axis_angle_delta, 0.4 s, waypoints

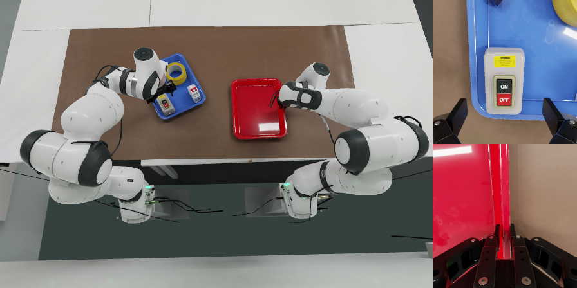R 393 -343 30, 3 18 -98, -2 -98 -18, 17. L 413 256 101, 0 1 -100, 47 -88 -1, 88. Camera -157 2 1181, 30 0 -96, -2 -100 -1

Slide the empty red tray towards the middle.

right position: 0.1 1.7 0.0; rotation: 0.64 0.53 -0.56 2.0; gripper: 0.0
